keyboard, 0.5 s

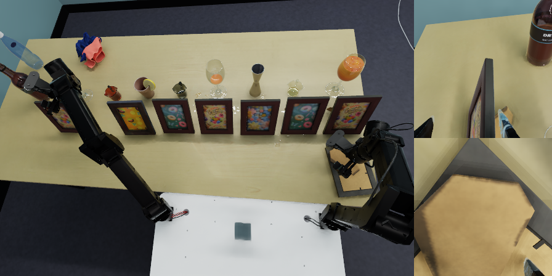R 404 917 210, -3 100 3, 74 0 67, 82. L -725 729 442, -88 48 -4, 4 15 99, 53. Camera 943, -12 93 33, 99 13 0

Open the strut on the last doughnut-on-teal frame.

L> r1 w1 x1
